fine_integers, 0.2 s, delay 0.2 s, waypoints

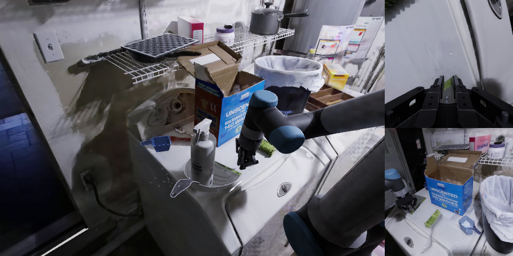R 362 25 44, 10 0 -99, -93 34 -10, 16. Camera 16 537 627, 64 -50 -58, -61 -79 1
36228,2502,4388,-17482,25047,-859,1586

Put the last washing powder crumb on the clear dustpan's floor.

34335,-1594,2188,-17194,24651,-1248,1587
